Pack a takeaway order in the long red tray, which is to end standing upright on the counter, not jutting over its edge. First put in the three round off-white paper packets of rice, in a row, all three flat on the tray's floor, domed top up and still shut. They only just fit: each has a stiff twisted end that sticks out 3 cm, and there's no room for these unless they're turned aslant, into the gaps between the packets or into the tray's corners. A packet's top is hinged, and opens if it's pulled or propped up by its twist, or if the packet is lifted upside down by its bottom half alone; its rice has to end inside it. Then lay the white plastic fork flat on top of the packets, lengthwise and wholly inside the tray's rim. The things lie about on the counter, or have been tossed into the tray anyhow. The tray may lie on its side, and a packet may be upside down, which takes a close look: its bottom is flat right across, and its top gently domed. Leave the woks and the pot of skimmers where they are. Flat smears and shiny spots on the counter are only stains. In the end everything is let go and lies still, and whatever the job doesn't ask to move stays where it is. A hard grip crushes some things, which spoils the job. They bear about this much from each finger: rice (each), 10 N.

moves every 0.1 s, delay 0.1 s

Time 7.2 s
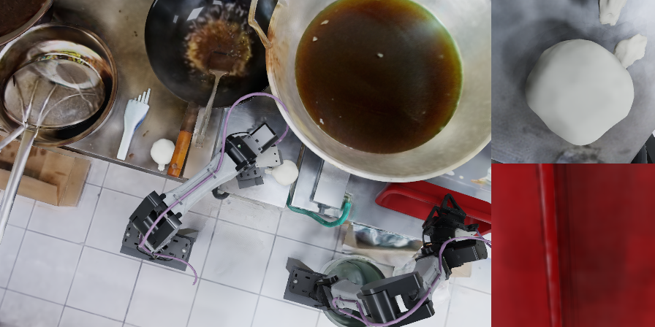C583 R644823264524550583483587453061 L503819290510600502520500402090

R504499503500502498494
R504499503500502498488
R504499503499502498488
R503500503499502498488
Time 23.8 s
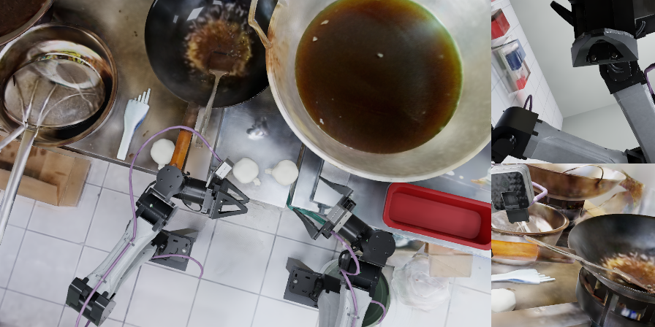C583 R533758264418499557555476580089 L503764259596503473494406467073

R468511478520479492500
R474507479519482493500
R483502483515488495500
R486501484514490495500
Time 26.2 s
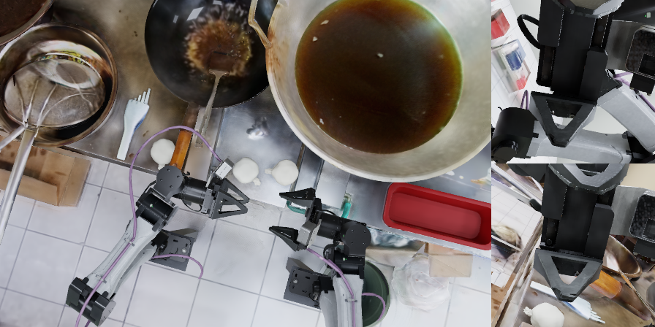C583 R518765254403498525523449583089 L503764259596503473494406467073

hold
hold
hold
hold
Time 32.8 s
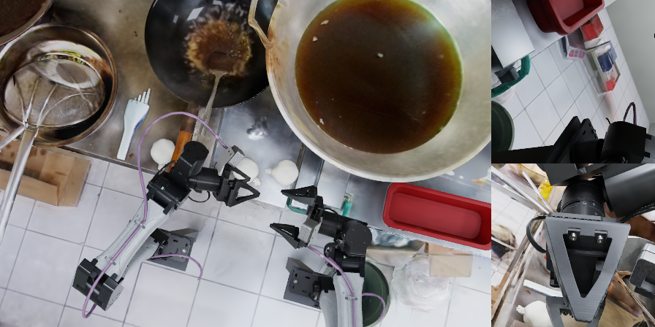C583 R519765256404497527525449582089 L507783272592538488527418450084

R500501495 L501532511519503521500
R500501497 L499530511519505521500
R500502498 L497529511518506522500
L495527510517508522500
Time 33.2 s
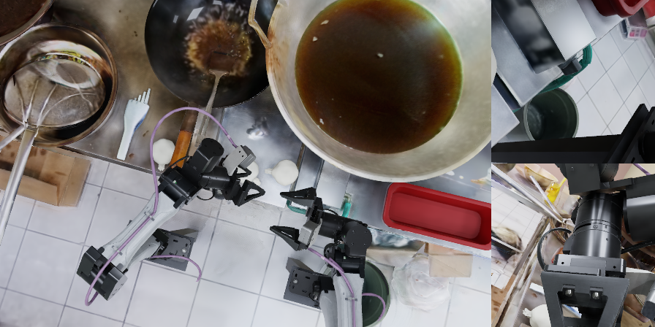C583 R518764254403497525523449583089 L509792275582557493540435435084

L493526510517509522500
L490525509516511522500
L489525509515511522500
L488524509514513522500
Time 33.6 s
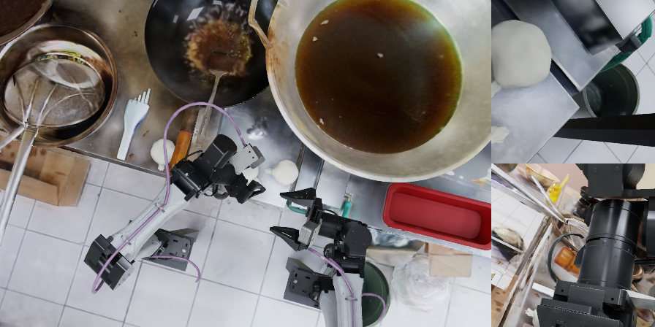C583 R518765254403497524522450583089 L508799279566575498545458421084

L487523508513514522500
L486523508511516521500
L486522507510516521500
L487521506509518521500
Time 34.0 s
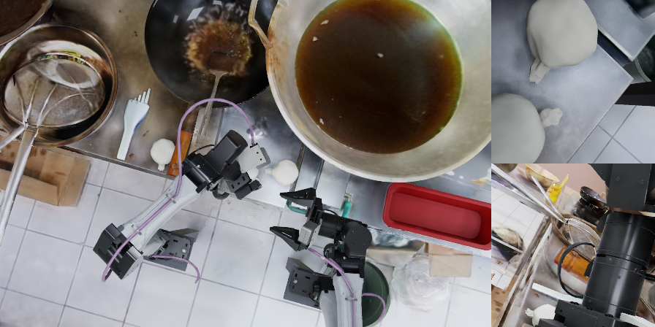C583 R518765254403497524522450583089 L506805283551586500539477411084

L487520505508519521500
L487518505507520520500
L487517504506520520500
L488513501503515515500
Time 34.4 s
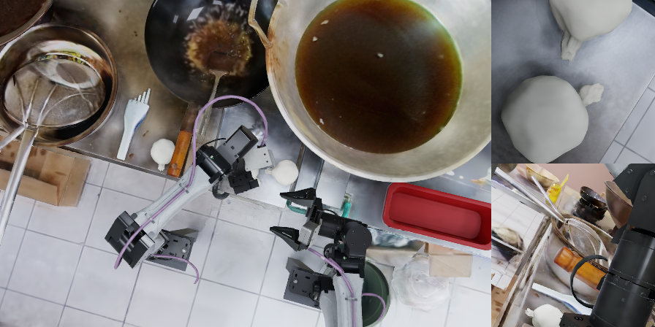C583 R518765254403497524522450583089 L504810286534594501525492403084

L489511500502514514500
L489511499502513514500
L491510500502513514500
L491511499501514514500
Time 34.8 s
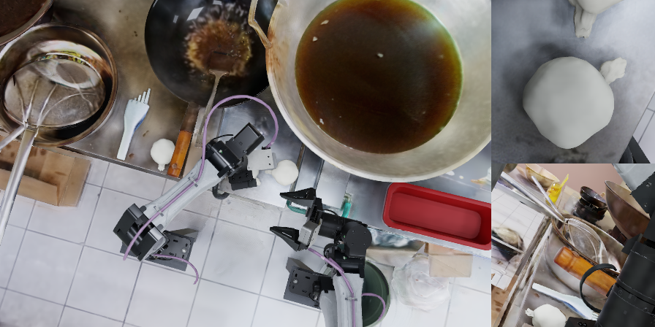C583 R518765254403497524522450583089 L503812288525597501513498401084

L490511499501515514500
L489511499500514514500
L490509497499510511500
L492506496498506508500
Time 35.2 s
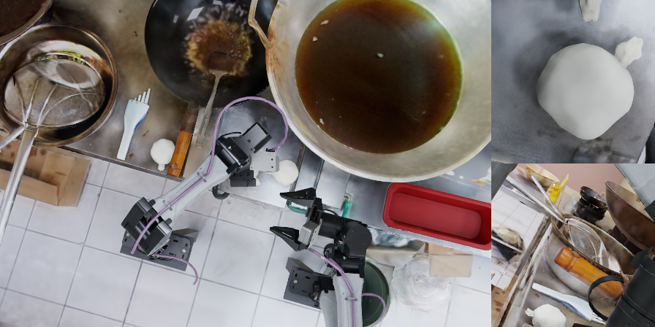C583 R518765254403497524522450583089 L502815290514599502499502400084

L493504495498503506500
L494503494498501504500
L495504494497501504500
L495504494497500504500
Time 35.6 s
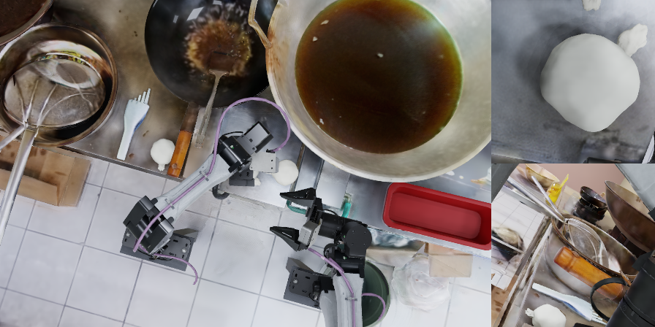C583 R518765254403497524522450583089 L501815290512599502496503400084

L496504494497500503500
L497502496
L499501498
hold
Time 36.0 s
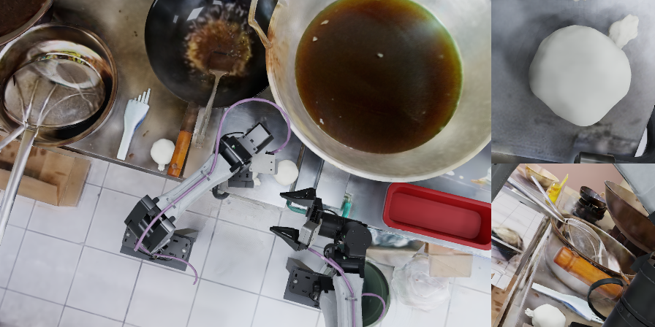C583 R518765254403497524523450583089 L500816288510600500496500400084

hold
hold
L502515499500496505505
L504530498500493511505
L503528499500493510500
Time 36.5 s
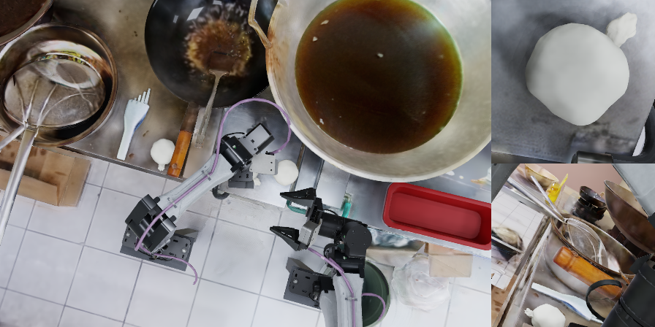C583 R518765254403497525523450583089 L501819287505600499497499400088

L502531502501494506500
L500531505503495502500
L499536505503496500500
L499538504502497500500
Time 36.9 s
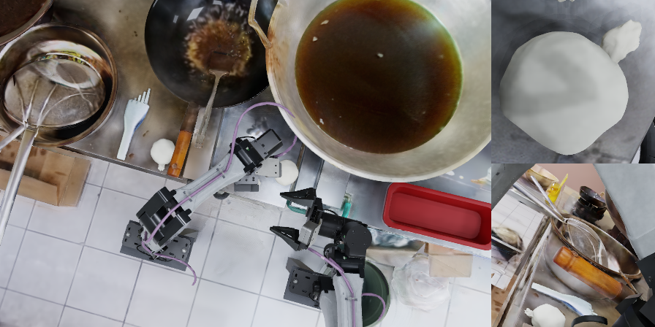C583 R518765254403497525523450583089 L501829286499600498501498400088

L501533505503498499500
L503520506503498498500
L503517506503498498500
L502516505
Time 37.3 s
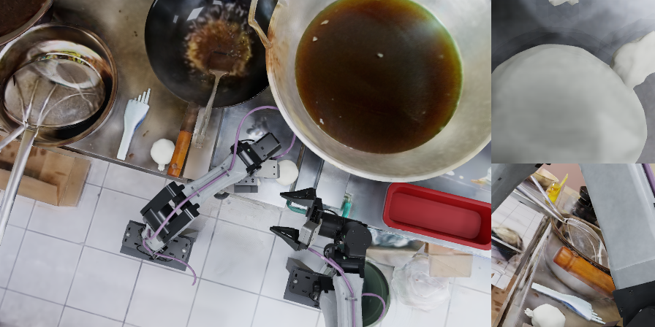C583 R518765254403497525523450583089 L501836287499600498501498400088

L499518503
L498517502
L498512502
L498511502
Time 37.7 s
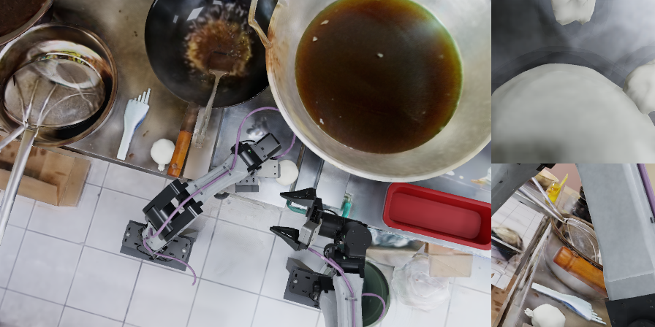C583 R518765254403497525523450583089 L502840287500600499502499400088

L497512502
L496514501
L496515501
L497511501
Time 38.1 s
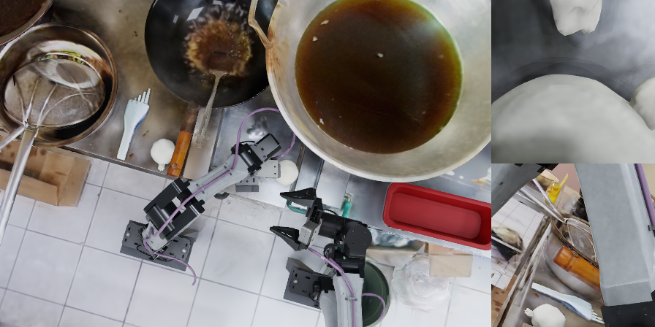C583 R518765254403497525523450583089 L502843287500600499502499400088

L497508501
L497505501501499501495
L496505501501499501495
L496505500500499501495
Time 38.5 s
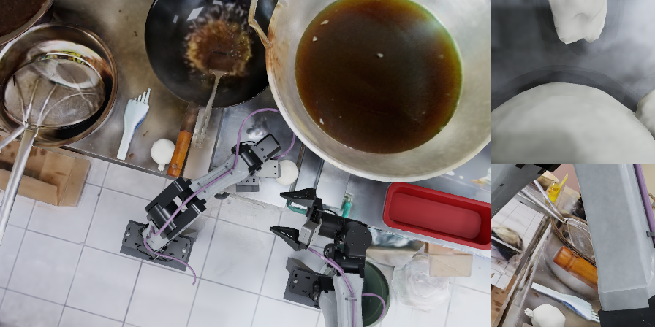C583 R518765254403497525523450583089 L502843288500600500502500400084

L496505500500499501495
L496504500500499501495
L497503500500499501495
L499501500500499500495
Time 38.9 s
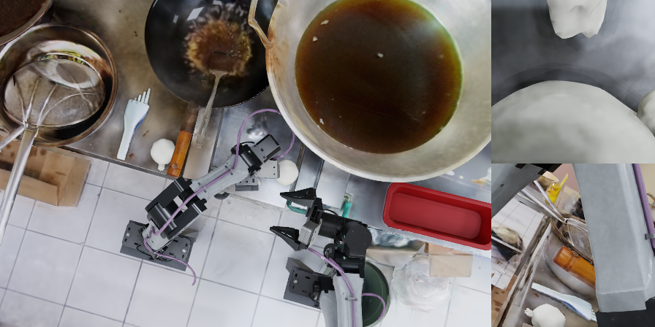C583 R518765254403497525523450583089 L502844287500600500502500400078

L499501500500500500495
L499501499499500500495
L499501499499500500495
L499501498499500500495
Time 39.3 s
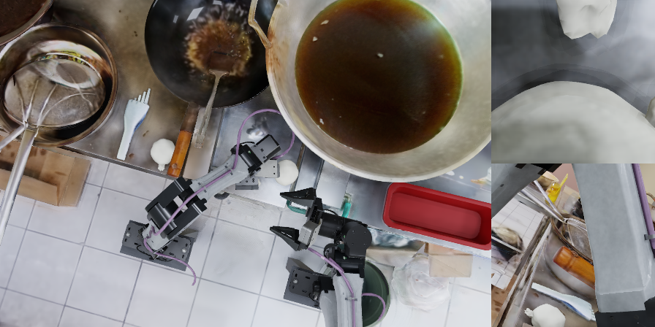C583 R518765254403497525523450583089 L502845288500600501502501400074

L499501498499500500495
L499500499499500500509
hold
hold
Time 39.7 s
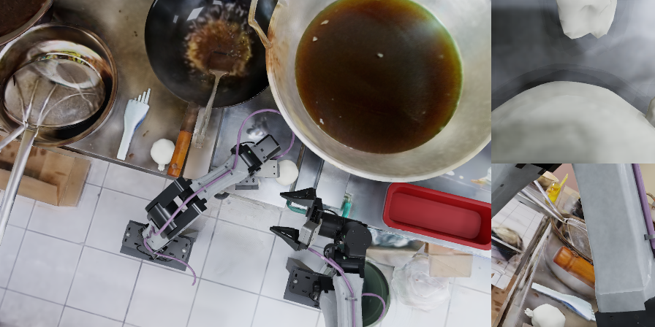C583 R518765254403497525523450583089 L502845288500600501502501400074

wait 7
L499492499
L499484499
L500476499
L500468499
L505461504503500498500
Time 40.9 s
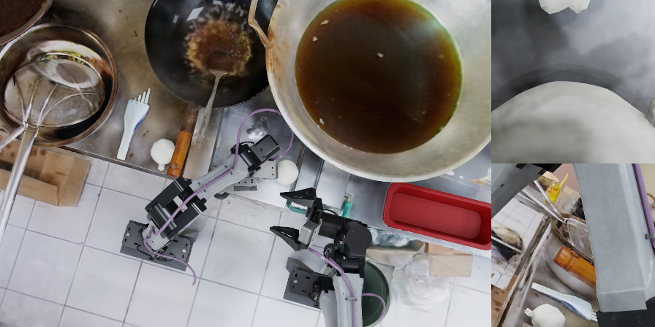C583 R518765254403497525523450583089 L499843286496600496503496400074

L508456507505500496500
L509461508505501496500
L508469507505501496500
L507477506505501496500
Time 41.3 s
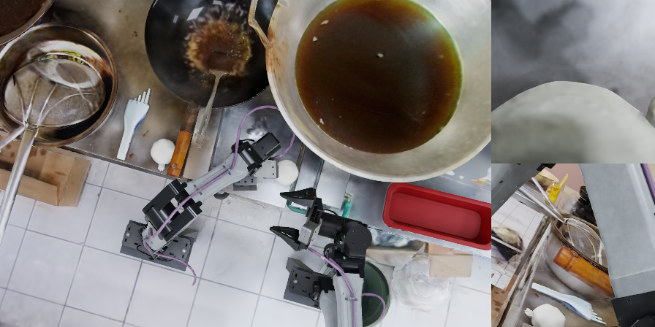C583 R518765254403497525523450583089 L500837286496600496503496400074

L507481506505500496500
L508481507505500496500
L508481507505501495500
L508482507505501495500
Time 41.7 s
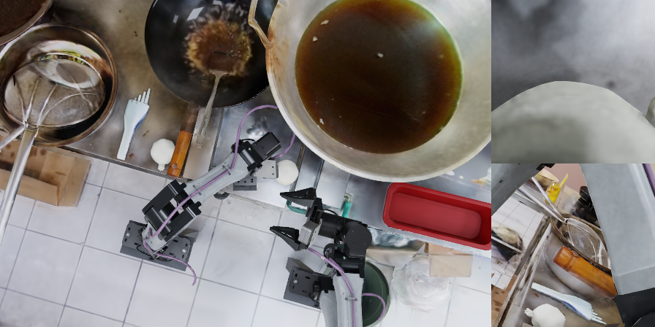C583 R518765254403497525523450583089 L500836286496600496503496400074

L507487506504500496500
L504494504503500499500
L501500502
L499503501
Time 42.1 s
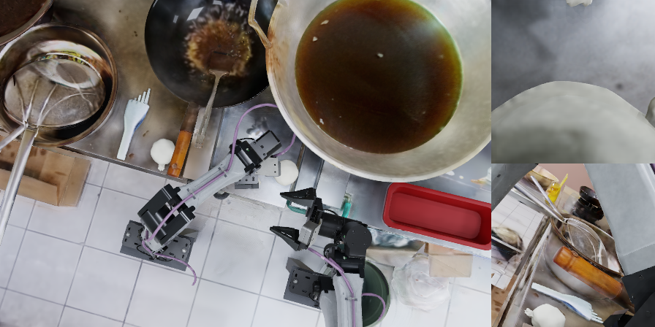C583 R518765254403497525523450583089 L502832287500600500503500400074

L499503501
L499503500
L500503500
L500503500
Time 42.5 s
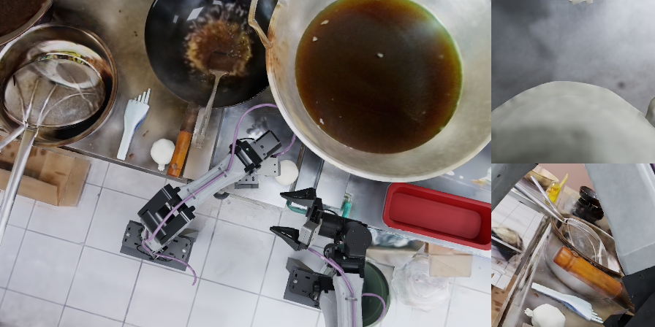C583 R518765254403497525523450583089 L501832288500600500503500400074

L500503500
L500503499
L500502499
L500502499
R501500503508500498500 L504493497499497493500
R501500505516501497500 L508483495500494486500
R501500505523500495500 L511473494500491479500
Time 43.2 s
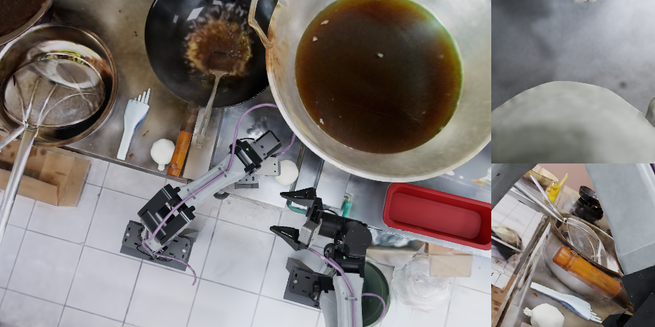C583 R518765255403497525523448582089 L501832288500600500504500400074

R501500502527500494500 L514463492500490474500
R501500501529499494500 L517458495500490471500
R500499499531499493500 L517460495499491471500
R500500499531498493500 L518462495499492471500
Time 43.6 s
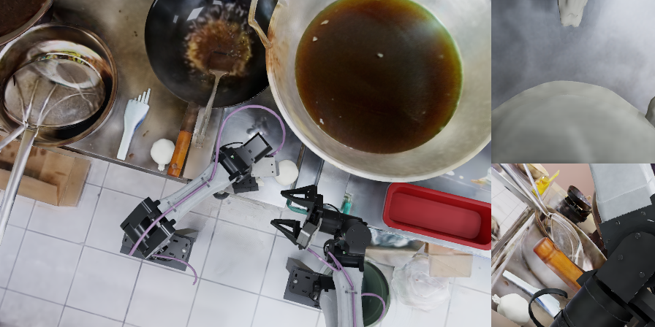C583 R519767257403496525520428566089 L504821285523597502514499401074

R500498497532498493500 L519461494498493470500
R500499497531498493500 L520458495498494469500
R499499496531498493500 L520455496499495468500
R499498496531498493500 L519454497499496468500
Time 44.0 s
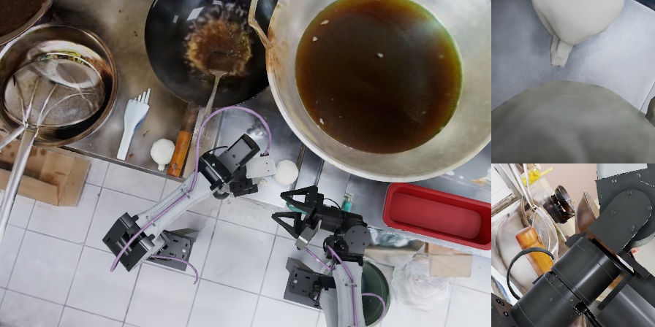C583 R519767258403495524515411543089 L507811282545589504521493402074

R499499497531498493500 L519454496498497467500
R500500497531499493500 L518453496498499467500
R500500497531499493500 L517452496498501466500
R500500496523499495500 L515450495498503466500
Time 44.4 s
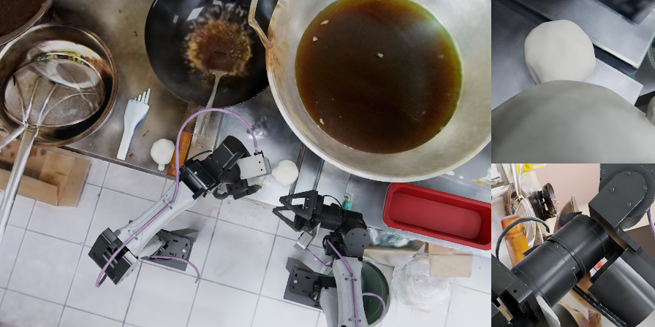C583 R519767258403494522510402517089 L509801281566575504523484404074

R500499496515499496500 L513448493499504465500
R500500496508499497500 L510446491500506465500
R499499496505499498500 L507444488500508465500
R499499496502498499500 L501440485502509465500
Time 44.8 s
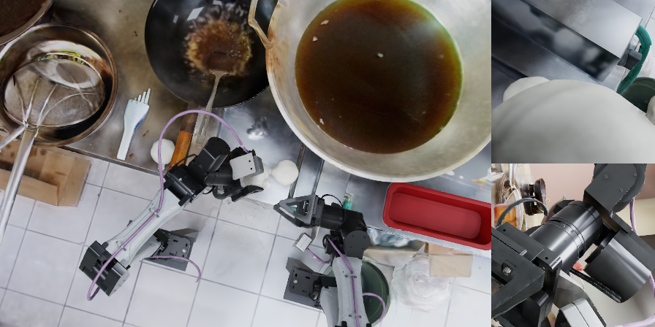C583 R520768258403494522508400505089 L510791279583555501518474405074

R499499496 L497439482503510465500
R499499497 L493441475505512467500
L492445473506513471500
L492452473506513475500
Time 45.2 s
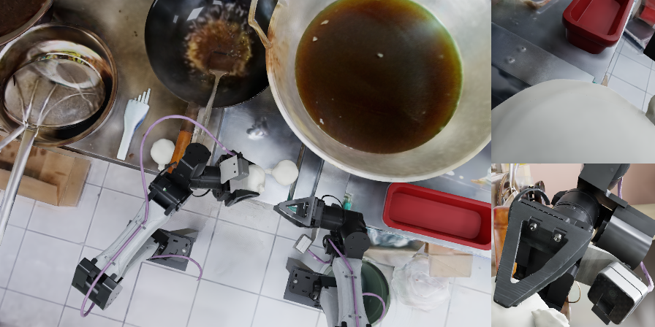C583 R519767257402494520507400503089 L508779273595532496506470405074

L495464481506510481500
L495472482506510485500
L495477483506510487500
L494479482506509488500
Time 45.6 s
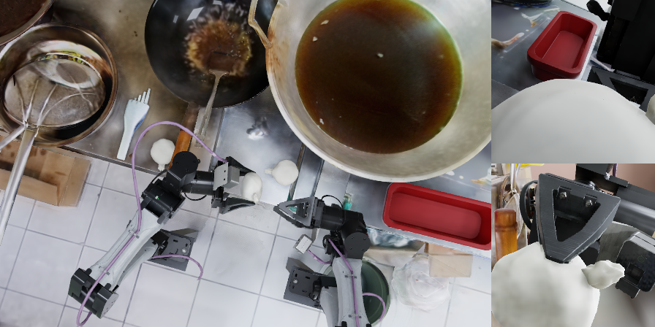C583 R519767257402494520507400504089 L507772268597520489495469405074

L494480483507509489500
L495481485507508490500
L495482486507507490500
L495485487507506491500
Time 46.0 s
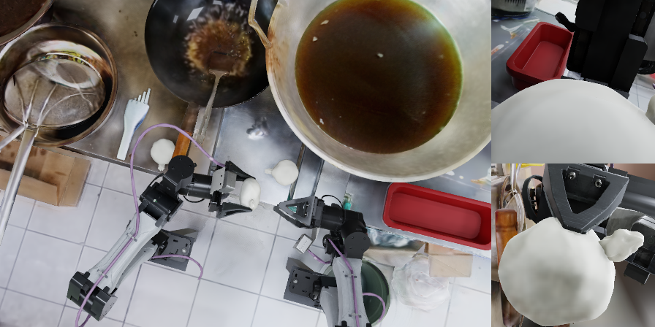C583 R519767257402494520507400505089 L506770265598515484489470405074

L494485486507506491500
L495484488507506491500
L496486490507505492500
L497488493507504493500
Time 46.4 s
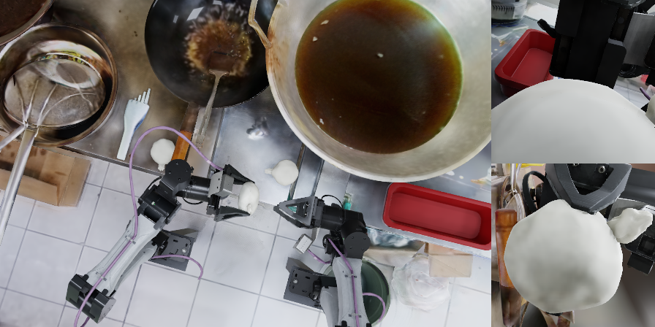C583 R519767257402494520507400505089 L505768263598511481485470406074

L497490494507503494500
L497490494507503494500
L497491494507503495500
L498491496506503495500
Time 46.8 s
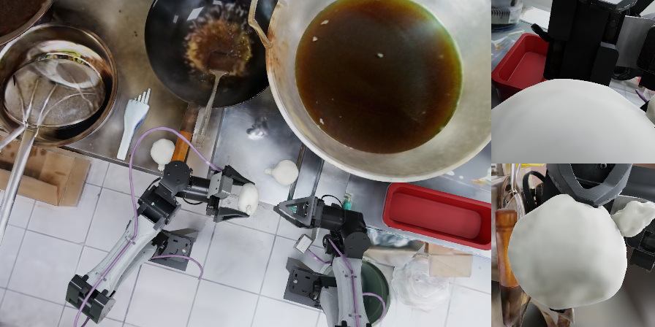C583 R519767257402494520507400505089 L504767261597510480483472405074

L499493498504502497500
L499497500503501498500
hold
hold
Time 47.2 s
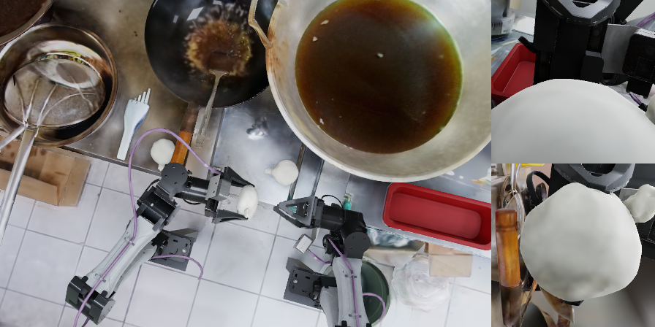C583 R519767257402494520507400505089 L504765261597507478480476405074

hold
hold
R486497502
R472494505
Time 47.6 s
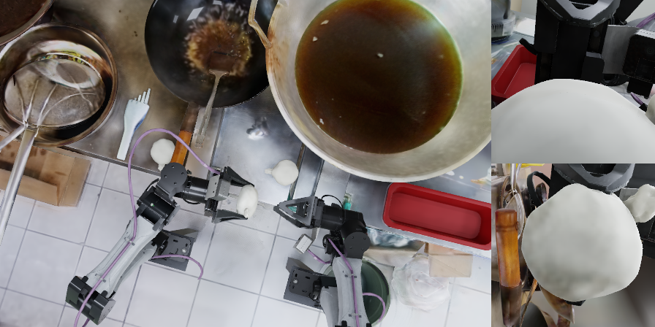C583 R519768257402494520507400504089 L504765261597507478480477405074

R471492506
R474494511501504500500
R479500514499506500500
R478500513500505499500
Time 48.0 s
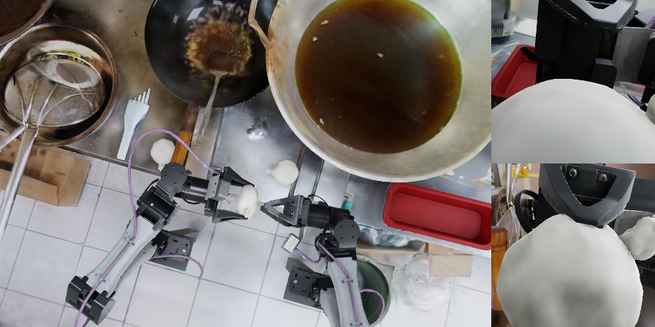C583 R509765257402494517507400505089 L504765261597507478480477405074

R486499511500505499500
R489498511501505500500
R490498508501504500500
R488497506
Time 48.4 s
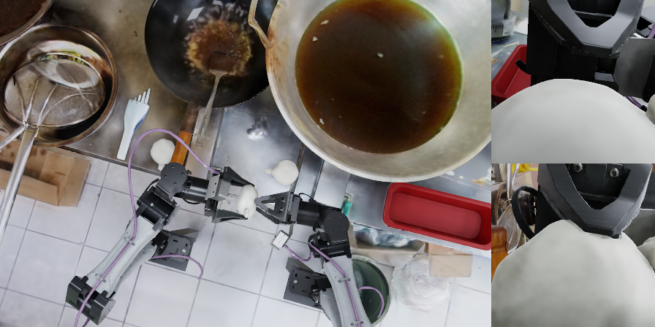C583 R504766259402495519507400506089 L504765261597507478480477405074

R492495505
R493495505503502500500
R492495505
R490495504
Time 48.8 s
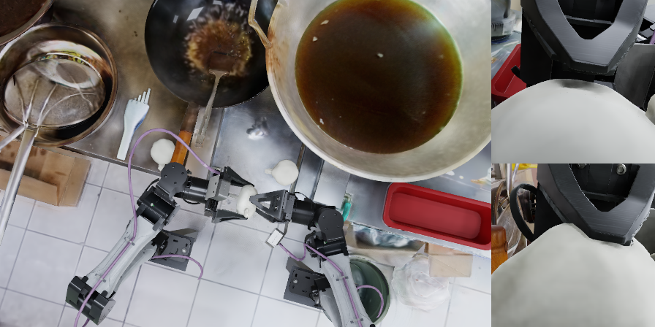C583 R502766261402495520507400506089 L504766261597507478480477405074

R490494503
R493494503
R496495503
R498495502
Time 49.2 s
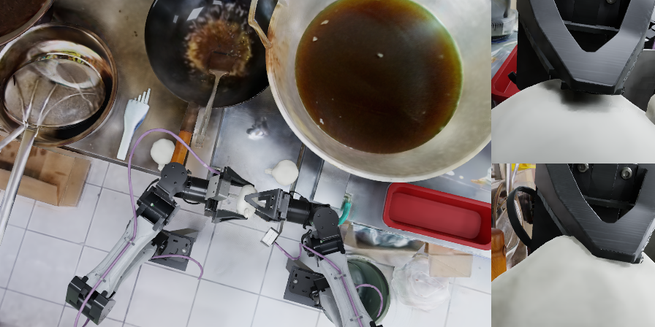C583 R500766261402495520506400506089 L504766261597508478480477405074

R498495501502501500495
R498494500502500500495
R498494500502500500495
R499495500502500500495
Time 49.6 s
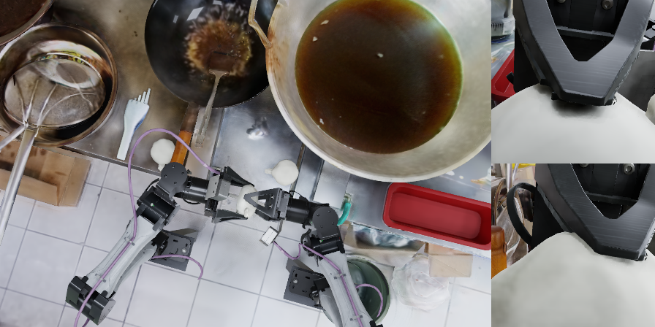C583 R499766261402495521506400506084 L504766261597508478480477405074

R499497500502500500495
R500499500501500500495
R500499499501500500495
R500499500500500500495
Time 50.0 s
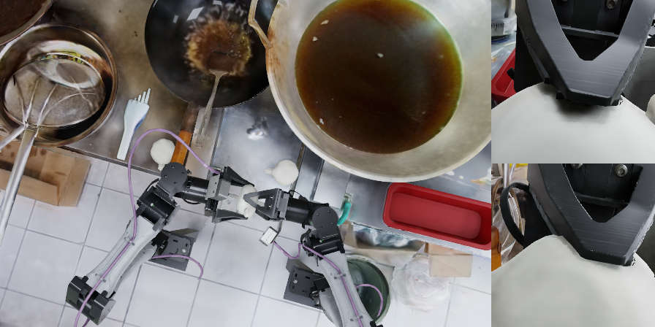C583 R499765262402495521506400505076 L504766261597508478480477405074

R500498499501500501495
R500497499501500501495
R500497499501500501495
R500497499501500501495
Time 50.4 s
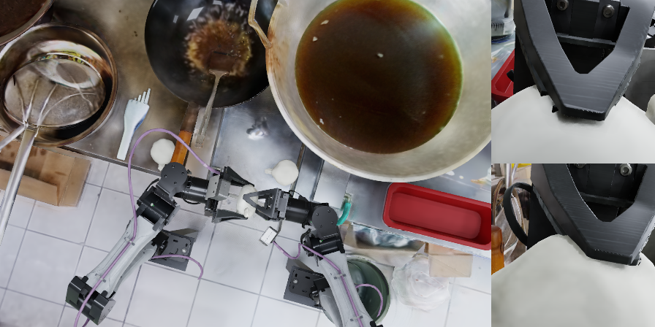C583 R499766262402495521506400505073 L504766261597508478480477405074

R500497499501500501509
R500497499
R500498500
R500498499
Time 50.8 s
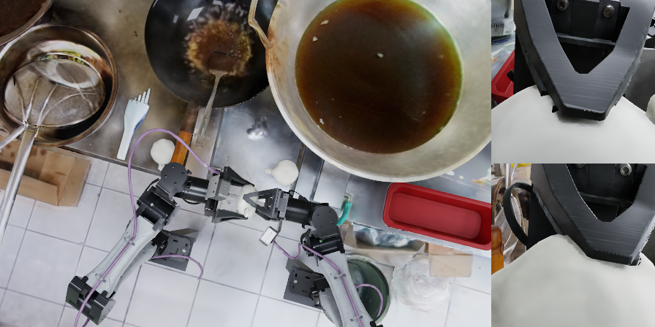C583 R499765262402495521506400505074 L504766261597507478480477405074

hold
hold
hold
hold
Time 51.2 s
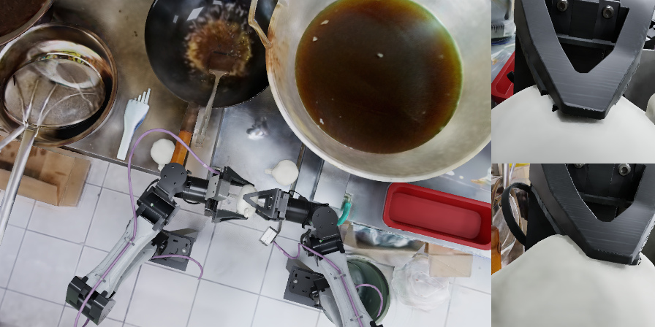C583 R499765262402495521506400505074 L504765261597507478480477405074

L500501500499500500515
L500501500499499500515
L500501500499500500509
R501504501
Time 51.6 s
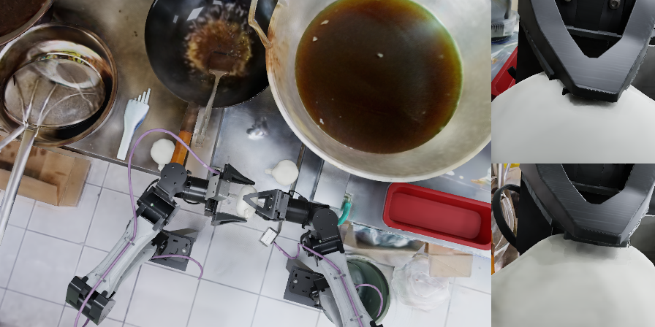C583 R499764261402493521508400503074 L504766261597507478480477405088

R501504501
R500504501
R503504500 L498499501
R505504500 L495498502
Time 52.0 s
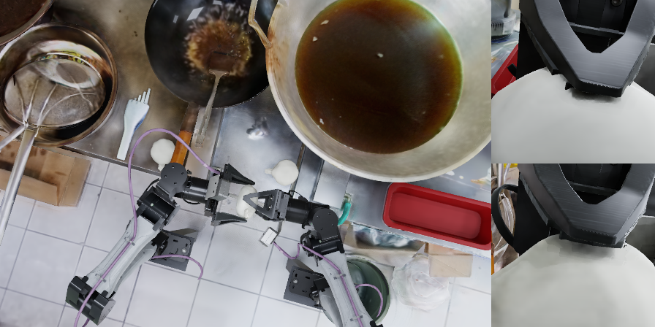C583 R499764261402493521508400504074 L504766261597507478481476405088

R508503499 L492498502
R511503497 L490498499
R513503495 L488498497
R514504493 L487498496
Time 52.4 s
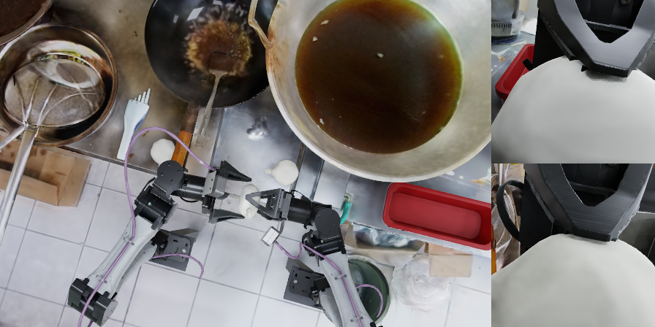C583 R501764262403494522507400503074 L502766263598507481483476405088

R515505493 L485498497501503500500
R516505493 L484497496501503500500
R520511499492502500500 L483489504500496501500
R523516505486506500500 L483480512499489502500
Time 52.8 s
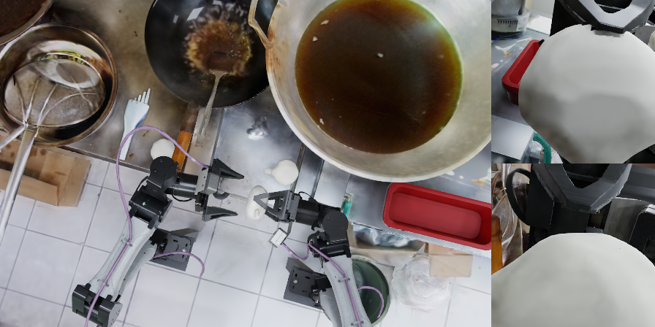C583 R506765261403494523507400504074 L497767265598508483486474405088

R525521509481510500500 L483474519498483502500
R525525512476512500500 L483476523496479503500
R526528513474513501500 L482482526492477504500
R527530515473515502500 L481486529490475505500
